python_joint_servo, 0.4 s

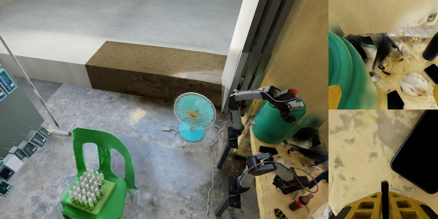R joints 8 88 52 -44 -17 -55, 274 -144 52, 12 32 -94, 90 -43 -3, 6. L joints -21 67 101 -70 -18 -12, 272 178 404, 83 1 -56, 0 -100 -2, 94. Camera -363 -806 1328, -15 67 -73, 98 22 0
right.servo_j([0.134, 1.533, 0.907, -0.772, -0.303, -0.964])
right.gripper.move(0.006)
left.servo_j([-0.375, 1.170, 1.763, -1.228, -0.316, -0.207])
left.gripper.move(0.094)

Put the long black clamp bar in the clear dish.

right.servo_j([0.133, 1.525, 0.921, -0.779, -0.294, -0.957])
right.gripper.move(0.000)
